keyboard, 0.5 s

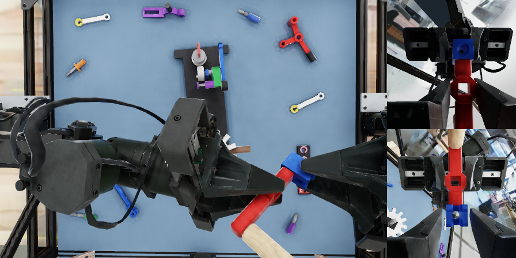R 112 252 -51, -95 29 11, -15 -75 65, 28. L 68 247 -68, 95 -29 -12, -15 -74 66, 24. Camera 697, -3 100 -2, 100 3 0

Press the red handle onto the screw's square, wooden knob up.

R> a5 f2 L> x24
